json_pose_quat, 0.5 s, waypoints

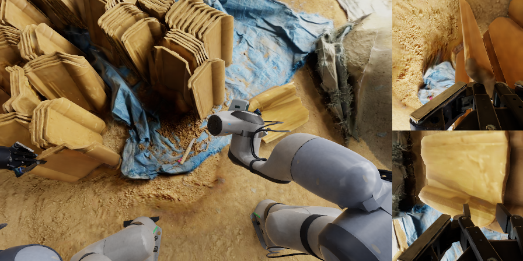R 437 -281 170, 25 -66 -71, -19 69 -70, 40. L 336 589 288, 3 -36 -93, 91 39 -12, 10. Camera 148 30 1015, 30 -4 -95, -13 -99 0
{"right": {"position": [0.437, -0.281, 0.170], "rotation": [0.083, -0.138, 0.915, -0.371], "gripper": 0.040}, "left": {"position": [0.336, 0.589, 0.288], "rotation": [0.112, 0.534, 0.826, -0.144], "gripper": 0.010}}

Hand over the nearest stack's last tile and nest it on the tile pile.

{"right": {"position": [0.413, -0.281, 0.298], "rotation": [0.007, 0.115, 0.964, -0.240]}, "left": {"position": [0.343, 0.502, 0.325], "rotation": [0.026, 0.539, 0.841, -0.035], "gripper": 0.000}}
